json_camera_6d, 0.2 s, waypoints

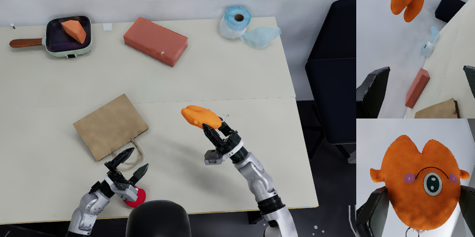R 86 9 822, -66 -75 1, -40 33 -85, 67. L -113 115 859, 70 -68 22, 40 63 67, 81. Camera 983, -1 -44 -90
{"right": {"position": [0.086, 0.009, 0.822], "rotation": [-0.638, 0.569, 0.519, -0.398, 0.334, -0.855], "gripper": 0.067}, "left": {"position": [-0.113, 0.115, 0.859], "rotation": [0.587, 0.385, -0.712, 0.398, 0.629, 0.668], "gripper": 0.081}}

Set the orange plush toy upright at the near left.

{"right": {"position": [0.106, 0.004, 0.810], "rotation": [-0.609, 0.438, 0.661, -0.455, 0.490, -0.744], "gripper": 0.027}, "left": {"position": [-0.108, 0.116, 0.856], "rotation": [0.577, 0.396, -0.715, 0.402, 0.624, 0.670], "gripper": 0.082}}
